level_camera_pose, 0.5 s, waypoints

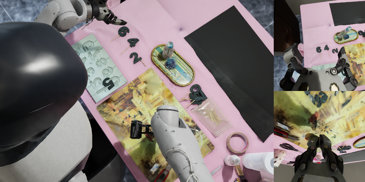R 97 1137 124, -1 100 0, 5 0 100, 1. L -71 985 585, 73 57 38, 46 -1 -89, 121. Camera 1206, 0 97 25, 100 0 0
R524784281499600500505500600001 L482746396573557538546499411121

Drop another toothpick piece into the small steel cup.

R539787272499600500495500600000
